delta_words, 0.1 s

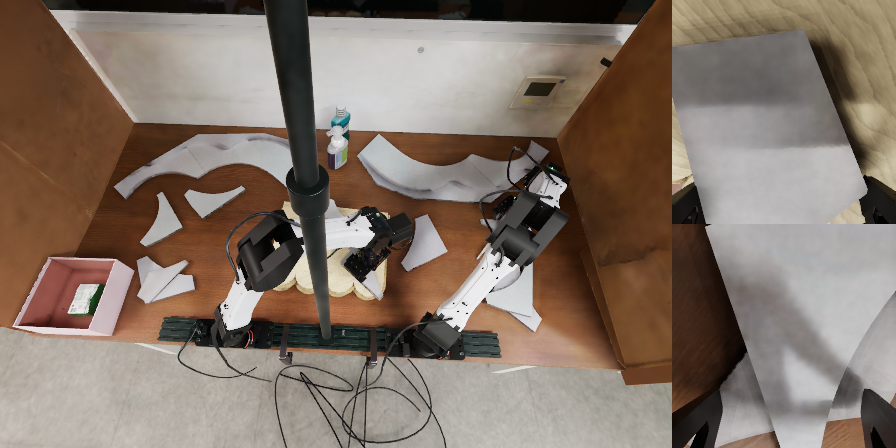R 527 895 489, 0 100 0, 60 0 -80, 65. L 79 864 336, 0 100 0, 71 0 71, 73. Camera 916, 0 87 48, 100 1 0

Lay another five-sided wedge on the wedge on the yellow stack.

R right 1 up 1 away 1 close 42 L tipaway 0 open 22
